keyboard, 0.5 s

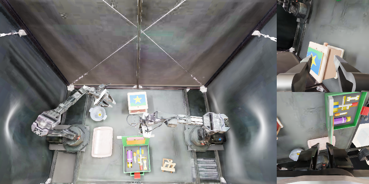R 30 993 207, -44 89 -15, -3 -18 -98, 15. L -159 1029 397, 81 54 -22, -58 77 -27, 39. Camera 1248, 2 90 43, 100 -2 0

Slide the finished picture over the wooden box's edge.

R> d21 f23 w56 k10 e6 l7 L> d12 f10 w9 i8 e10 j4
